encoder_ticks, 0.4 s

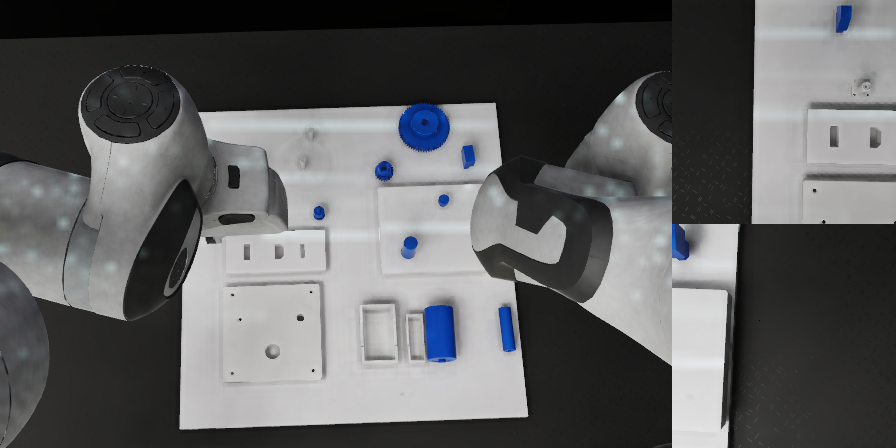R joints 28 7 -32 -149 14 157 28, 440 -291 121, 3 2 -100, 3 -100 -2, 30. L joints -20 3 2 -145 0 147 27, 435 108 159, -1 1 -100, 0 -100 -1, 33. Camera 147 -23 1006, 32 -2 -95, -6 -100 0
2365,2132,1687,349,2202,3832,2361,30,1819,2081,2072,398,2053,3718,2350,33

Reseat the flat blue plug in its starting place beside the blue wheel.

2368,2234,1733,441,2250,3807,2362,30,1858,2018,2108,304,2054,3764,2423,33
